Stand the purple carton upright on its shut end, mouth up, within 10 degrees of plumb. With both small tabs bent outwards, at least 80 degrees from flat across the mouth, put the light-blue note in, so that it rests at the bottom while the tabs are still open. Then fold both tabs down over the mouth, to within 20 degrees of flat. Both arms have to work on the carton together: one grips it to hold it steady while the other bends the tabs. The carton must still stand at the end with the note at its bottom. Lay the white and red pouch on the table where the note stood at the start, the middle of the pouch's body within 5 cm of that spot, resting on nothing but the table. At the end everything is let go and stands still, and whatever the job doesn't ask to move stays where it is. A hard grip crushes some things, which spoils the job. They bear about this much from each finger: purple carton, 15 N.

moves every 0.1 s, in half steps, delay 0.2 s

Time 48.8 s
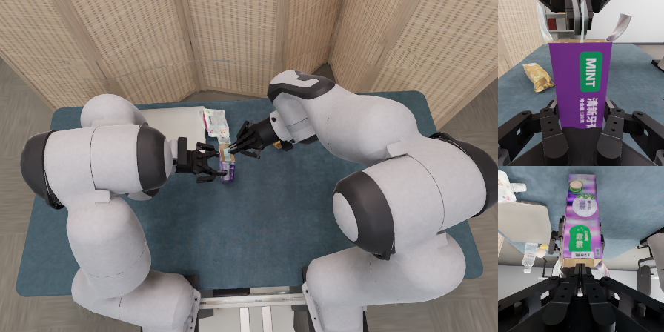C566 R486721358417554484520501402001e557606283 L481745358594533507507501400053e442618302

R498496505
R500494504
R502496504
hold
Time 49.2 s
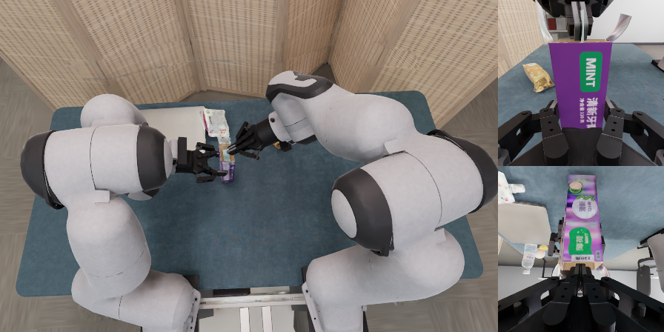C566 R486722359417554484520501402001e557606284 L481745358594533507507501400053e442618302

hold
hold
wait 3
R502500499500502500514
R502500499500502500509
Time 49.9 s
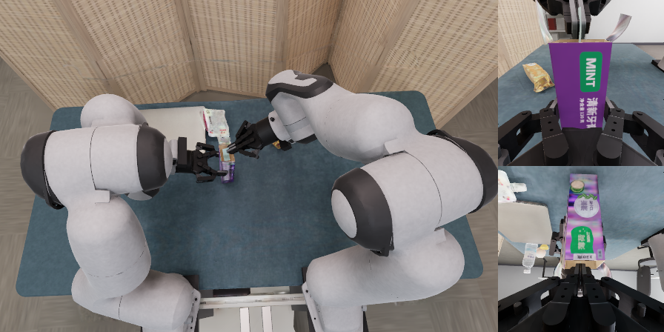C566 R486722359417554484520501402001e557606284 L481745358594533507507501400053e442618302

R501500497500500500508
hold
hold
hold
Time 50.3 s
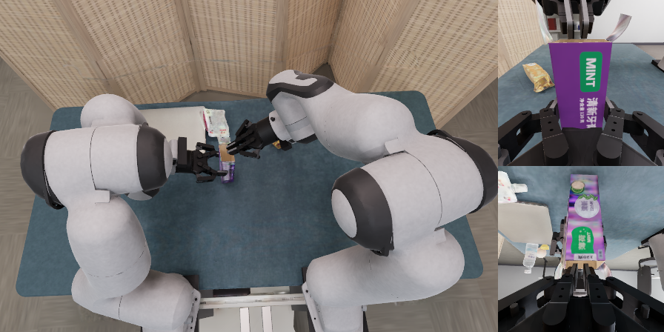C566 R486722359417554484520501402010e557606284 L481745358594533507507501400053e442618302

hold
hold
hold
hold
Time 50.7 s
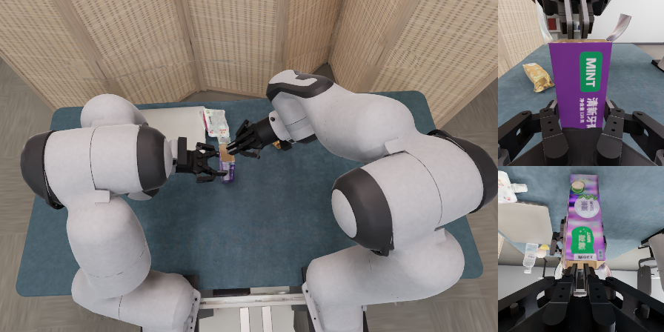C566 R486722359417554484520501402010e557606284 L481745358594533507507501400053e442618302

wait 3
R502478499
R502456499
R501436502
R499416503
R493424522
R491442534
R490464541
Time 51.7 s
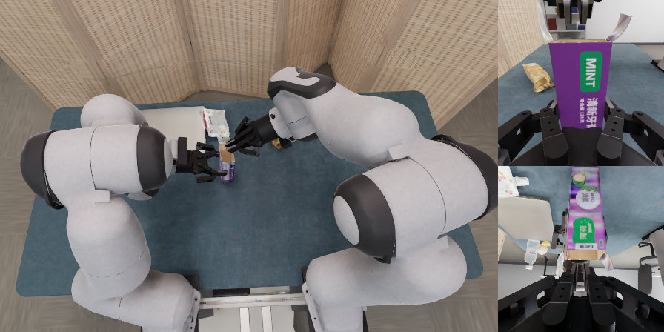C566 R485717360416553485519502402010e557605281 L481745358594533507507501400053e442618302

R494482531497496495500
R495494528497496495500
R495502528495496496500
R494506531494496494500
